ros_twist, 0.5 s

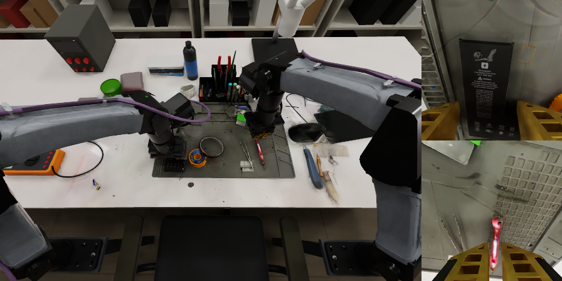R 341 -152 38, -15 -1 -99, 19 -98 -2, 7. L 278 135 16, 0 0 -100, -1 -100 0, 49. Camera 61 -3 542, 46 2 -89, 1 -100 -1

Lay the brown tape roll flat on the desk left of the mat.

right_twist: {linear: {x: 0.026, y: -0.005, z: 0.022}, angular: {x: 0.04, y: -0.15, z: 0.69}}
right_gripper: {position: 0.000}
left_twist: {linear: {x: 0.011, y: -0.014, z: 0.075}, angular: {x: -0.01, y: -0.02, z: -0.09}}
left_gripper: {position: 0.030}
